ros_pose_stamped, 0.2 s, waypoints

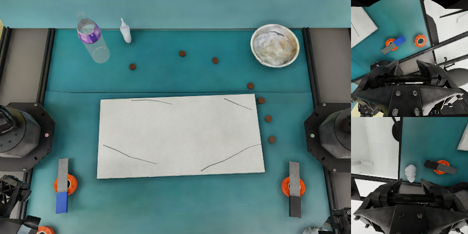R -265 -365 96, -1 12 -99, 99 14 0, 61. L -200 373 143, 0 1 -100, -91 43 1, 61. Camera -172 3 792, 29 1 -96, 0 -100 -1
right_pose: {position: {x: -0.2651, y: -0.3645, z: 0.0960}, orientation: {x: -0.655, y: -0.753, z: -0.042, w: 0.045}}
right_gripper: {position: 0.0612}
left_pose: {position: {x: -0.2001, y: 0.3726, z: 0.1429}, orientation: {x: -0.536, y: 0.844, z: 0.004, w: 0.000}}
left_gripper: {position: 0.0612}

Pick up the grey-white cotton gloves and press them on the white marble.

right_pose: {position: {x: -0.2654, y: -0.3655, z: 0.0958}, orientation: {x: -0.654, y: -0.753, z: -0.042, w: 0.047}}
left_pose: {position: {x: -0.2010, y: 0.3728, z: 0.1434}, orientation: {x: -0.536, y: 0.844, z: 0.005, w: 0.000}}
